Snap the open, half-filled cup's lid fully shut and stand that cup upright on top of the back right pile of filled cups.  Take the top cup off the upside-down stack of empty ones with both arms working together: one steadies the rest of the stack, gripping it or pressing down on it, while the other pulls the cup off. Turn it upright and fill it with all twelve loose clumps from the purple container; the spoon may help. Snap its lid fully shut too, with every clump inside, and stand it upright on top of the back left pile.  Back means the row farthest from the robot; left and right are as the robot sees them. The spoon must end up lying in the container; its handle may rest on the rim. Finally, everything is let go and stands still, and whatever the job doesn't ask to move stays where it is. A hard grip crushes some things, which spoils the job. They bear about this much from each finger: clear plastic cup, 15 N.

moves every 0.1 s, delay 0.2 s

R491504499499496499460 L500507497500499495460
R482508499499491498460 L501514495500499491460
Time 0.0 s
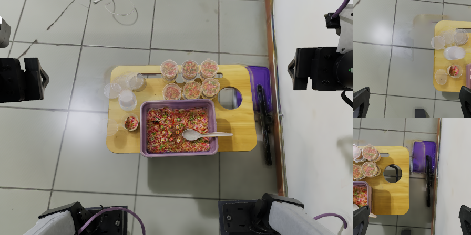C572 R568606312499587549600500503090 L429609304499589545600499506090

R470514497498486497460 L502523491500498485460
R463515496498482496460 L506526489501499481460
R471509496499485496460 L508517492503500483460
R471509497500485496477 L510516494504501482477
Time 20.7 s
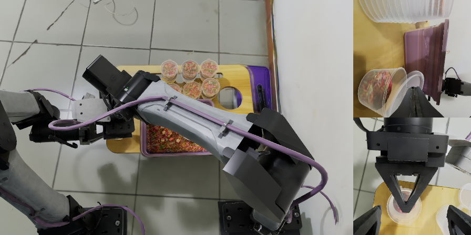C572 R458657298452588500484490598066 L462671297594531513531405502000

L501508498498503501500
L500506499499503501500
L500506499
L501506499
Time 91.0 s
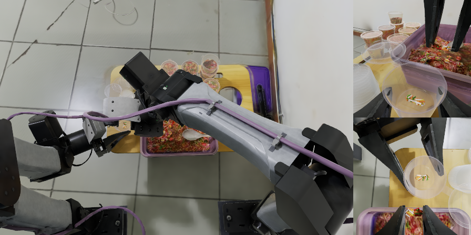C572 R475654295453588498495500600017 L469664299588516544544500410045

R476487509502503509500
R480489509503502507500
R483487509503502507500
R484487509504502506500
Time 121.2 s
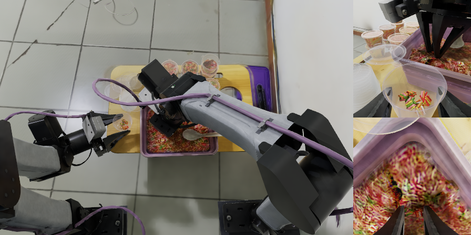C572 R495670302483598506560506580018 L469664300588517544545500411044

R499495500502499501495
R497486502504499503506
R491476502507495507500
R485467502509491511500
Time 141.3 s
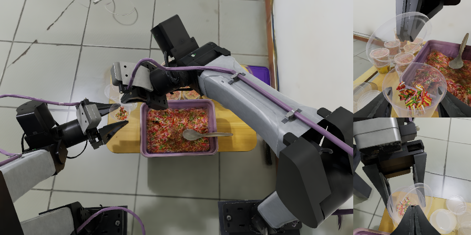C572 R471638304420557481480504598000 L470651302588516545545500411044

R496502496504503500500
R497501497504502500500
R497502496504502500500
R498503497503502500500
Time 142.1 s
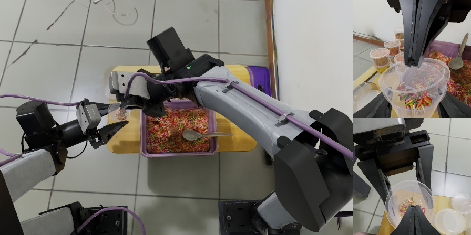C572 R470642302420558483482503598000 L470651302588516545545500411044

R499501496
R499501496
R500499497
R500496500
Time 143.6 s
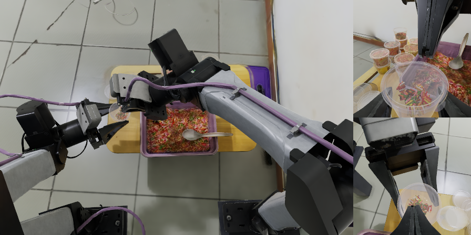C572 R472638300420559486484501599000 L470651302588516545545500411044

R540500501495516493500
R540504502494517492500 L503500507
R541503502494518492500 L506499515500501500500
R538502502495517493500 L506498518
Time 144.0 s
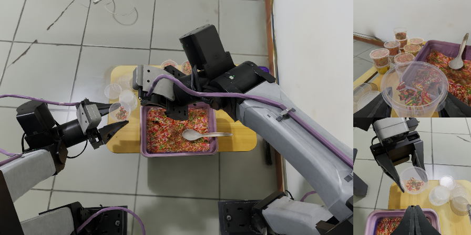C572 R484630301420560500500499600000 L470651303588516544545500411044

R540499502496517494500 L506494531503501500500
R542499502495518494500 L506489544505500501500
R538503501494516494500 L506490544506500501500
R539502500495517493500 L506488546506499501500
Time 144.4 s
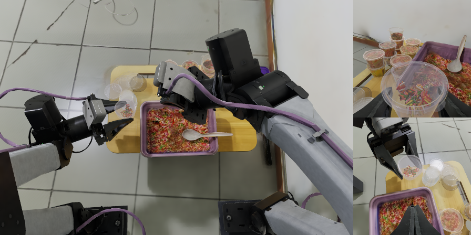C572 R494628302424564511515500599000 L473652304590515540541496409044

R540502500494517493500 L507489547506499500500
R539503500494516493500 L508490545505499500500
R541501500494517494500 L509493546505499500500
R539502499494516494500 L508494544505498500500
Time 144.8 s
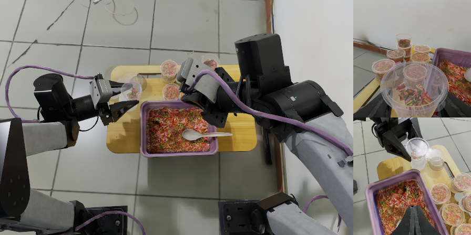C572 R508626303430567525534500594000 L477651318592513536537497407044

R537501499495516494500 L508496544505498500500
R525502498496511495500 L504496532504497501500
R521502499496509496500 L503496528504497501500
R520502500496508497500 L502497525503497501500
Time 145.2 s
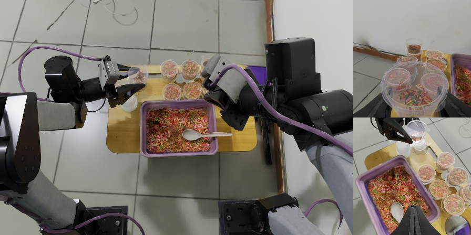C572 R519624303438571534549500587000 L480651329593512534534499406044

R521501501496509497500 L503499527503498501500
R518499501497507497500 L503500524503497501500
R515498501498506498500 L502500521503497500500
R513497502498505498500 L501499519502497500500
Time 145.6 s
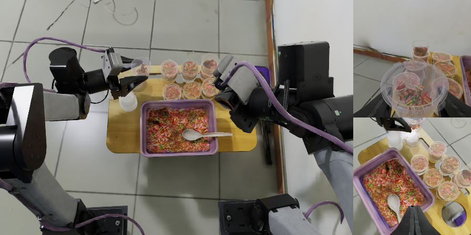C572 R524625303443573537555501583000 L482651334594511533533500406044

R512495502499505498500 L501498520503497501500
R512494502500505498500 L501496520504497501500
R512493503500505498500 L501497519504497501500
R510494503500504499500 L500500516502497501500
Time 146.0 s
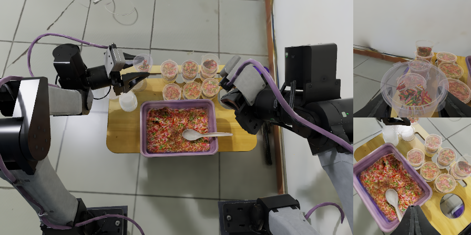C572 R528625302446575538559502580000 L483652338594510532533500405044

R506494503 L499499513502497501500
R504495503 L499497512502497501500
R503495503 L499497511502497501500
R503495503 L499498510502497501500
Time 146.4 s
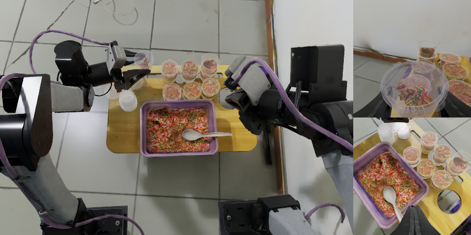C572 R530625302448575540562501579000 L483653339594510532532500405044

R503495503 L499498510502497501500
R503496503 L499499508501497501500
R502499502 L499499506
R501501501 L500500503
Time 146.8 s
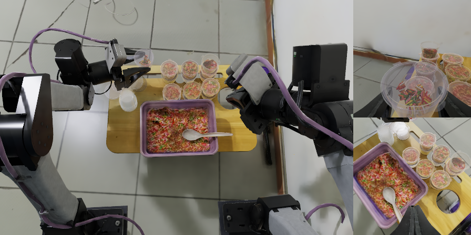C572 R530624303448575541562501578000 L483652341594510533533502406044

R500502501
hold
hold
hold
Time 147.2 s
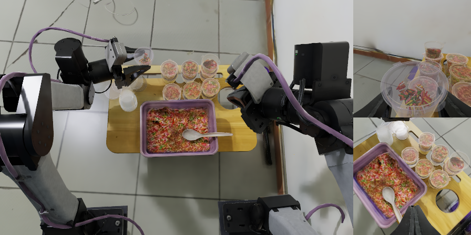C572 R530624303448575540563501578000 L483652342593511535535502406044

hold
L514500502503504499500
L529499504504508499500
L541499506506511499500
L542496505507512499500
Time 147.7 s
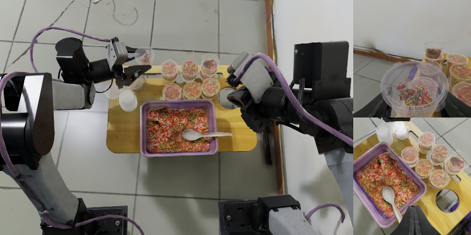C572 R530624303448576540563501578000 L485653343594510533533502406044

L527495504506508499500
L514503502503505499500
L508510500500503499500
L504516499498502500500
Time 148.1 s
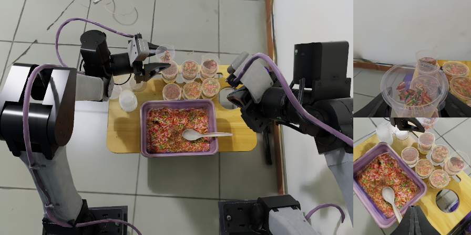C572 R530624303448576540563501578000 L498653345597509523523507403044

L504516497497502500500
L502512497498502500500
L500510498
L500509498499501500500
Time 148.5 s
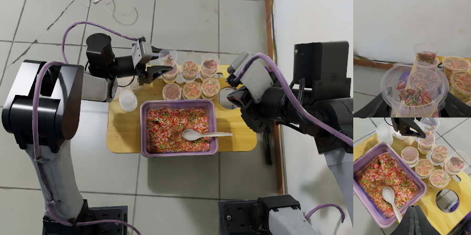C572 R530624303448576540563501578000 L499658345597509522521503402044

L500508498499501500500
L500507497499501500500
L500507497
L500507497499501500500
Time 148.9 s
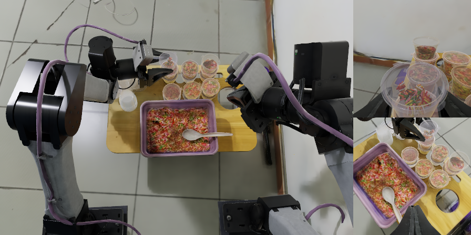C572 R530624303448576540563501578000 L499661344597510521521500402044

L500505498
L500502498
L500501498
L500501498
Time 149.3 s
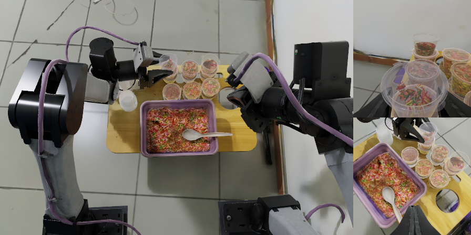C572 R530624303448576540563501578000 L499663344597511521521499402044

L500501498
L500501498
L500501498
L500501498
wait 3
L500501499500501500526
L500501500500500500526
L500500500500500500515
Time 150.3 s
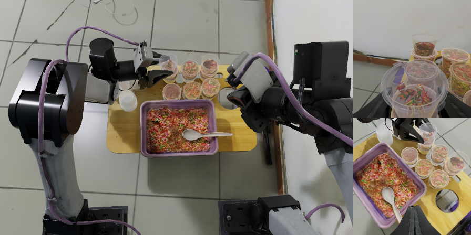C572 R530624303448575540563501578000 L499663344597511520521499402050

hold
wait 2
L500491501503500499500
L500483501505500499500
L500471502508500499500
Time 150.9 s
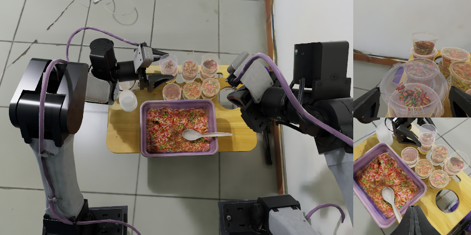C572 R530624303448575541563501578000 L499664344597511520521499402069

L500460503510500499500
L490454507511498499500
L481454511511495499500
L474466512508494499500
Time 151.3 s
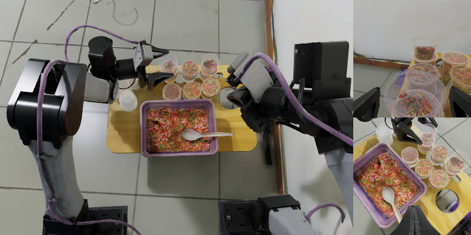C572 R530624303448575541563501578000 L499661344597510521521502402069

L472477512505493499500
L475482510504494500500
L482482507504495500500
L485481506504496500500
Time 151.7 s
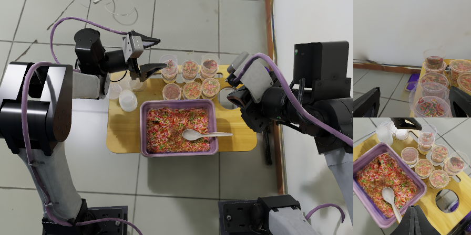C572 R530624303448575541563501578000 L494652347596507526525510404069

L488482505504497500500
L487483505503497500500
L488483505503497500500
L488482505504497500500
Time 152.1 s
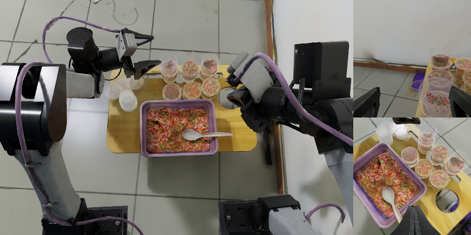C572 R530624303448575541563501578000 L490651349595507529528511405069

L488481505504497500500
L491482504504497500500
L493482503504498500500
L496483502504498500500
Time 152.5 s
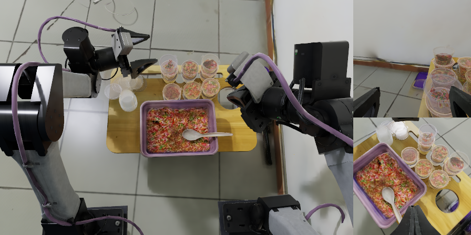C572 R530624303448575541563501578000 L487651350595507531531511405069

L496484502503499500500
L496484502503499500500
L496483502503499500500
L496486502503499500500
L497492502
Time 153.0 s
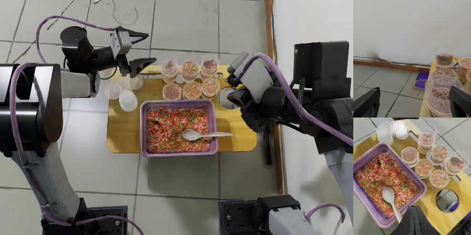C572 R530624303448575541563501578000 L486649350595506532531512406069

L499499501
hold
hold
R500500500500500500540
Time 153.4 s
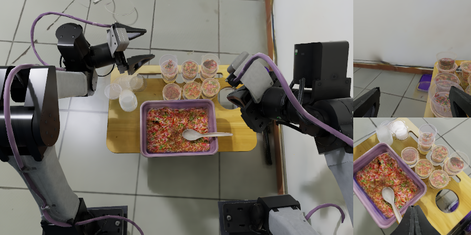C572 R530624303448575541563501578000 L485646351594505533532514406069

R500500500500500500540
R500500500500500500540
R500500500500500500532
R500500500500500500524
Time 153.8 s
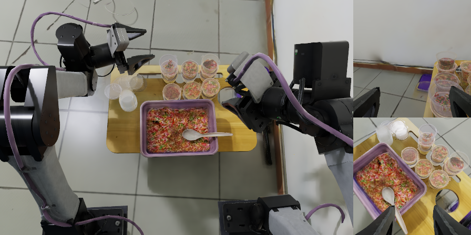C572 R530624303448575541563501578042 L485646351594505533532514406069

R500500500500500500509
hold
hold
hold
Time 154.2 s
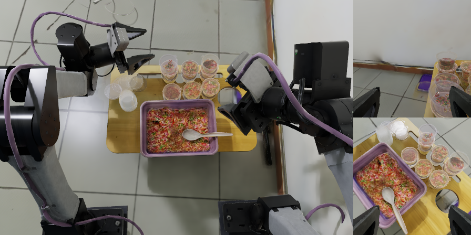C572 R530624303448575541563501578069 L485646351594505533532514406069

hold
hold
hold
hold
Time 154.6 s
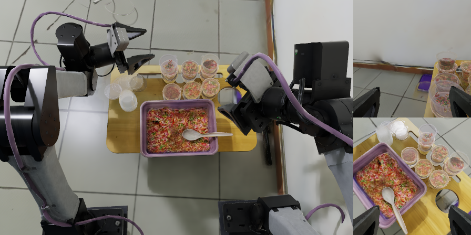C572 R530624303448575541563501578069 L485646351594505533532514406069

hold
hold
hold
hold
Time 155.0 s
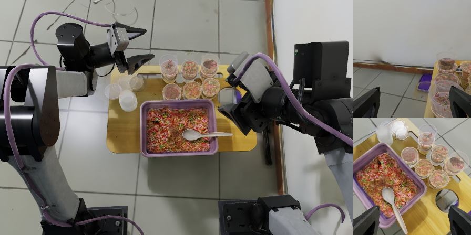C572 R530624303448575541563501578069 L485646351594505533532514406069

hold
hold
hold
hold
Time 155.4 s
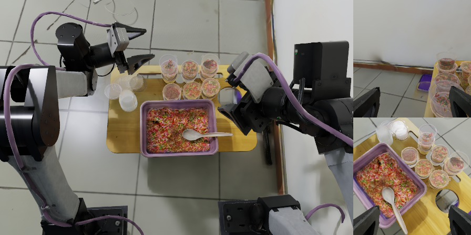C572 R530624303448575541563501578069 L485646351594505533532514406069

done
